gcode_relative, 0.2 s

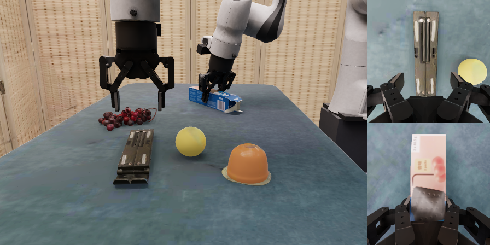R 431 -319 30, 20 -28 -94, -80 -60 1, 47. L 580 110 103, 2 2 -100, -99 -15 -2, 74. Camera 447 668 241, 8 -95 -29, -100 -8 -1

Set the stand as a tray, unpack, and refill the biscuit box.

T1 G91 G1 X0.0 Y0.0 Z0.0 A0.0 B0.0 C0.0 S30.2
T2 G91 G1 X-1.0 Y-1.4 Z-0.5 A0.1 B-0.1 C0.0 S73.7
